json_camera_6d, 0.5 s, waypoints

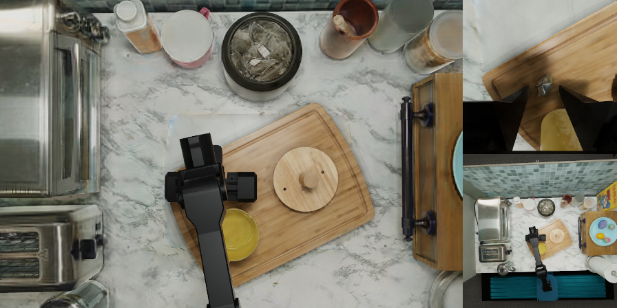R -39 69 912, 4 0 100, 100 0 -4, 50. Camera 959, -2 -4 -100
{"arm": {"position": [-0.039, 0.069, 0.912], "rotation": [0.001, -1.000, 0.005, 0.999, 0.001, -0.035], "gripper": 0.050}}

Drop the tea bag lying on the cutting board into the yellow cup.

{"arm": {"position": [-0.038, 0.069, 0.921], "rotation": [0.003, -1.000, 0.002, 0.999, 0.003, -0.034], "gripper": 0.049}}
